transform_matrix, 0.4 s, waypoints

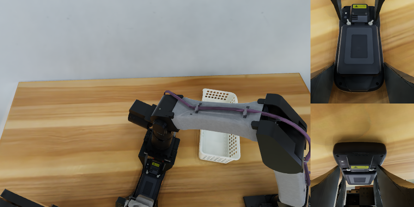R 141 44 33, -18 9 -98, -38 -93 -1, 57. L 52 79 18, 88 -38 -29, -40 -92 0, 72. Camera -52 85 725, 52 -8 -85, -8 -100 4
right matrix: 0.909 -0.376 -0.180 0.141 -0.366 -0.927 0.086 0.044 -0.199 -0.013 -0.980 0.033; gripper: 0.057
left matrix: 0.265 -0.398 0.878 0.052 -0.113 -0.917 -0.382 0.079 0.958 0.002 -0.288 0.018; gripper: 0.072

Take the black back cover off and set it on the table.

right matrix: 0.923 -0.384 -0.034 0.123 -0.383 -0.923 0.019 0.049 -0.039 -0.004 -0.999 0.042; gripper: 0.076
left matrix: 0.289 -0.396 0.872 0.051 -0.124 -0.918 -0.376 0.081 0.949 0.000 -0.314 0.014; gripper: 0.030
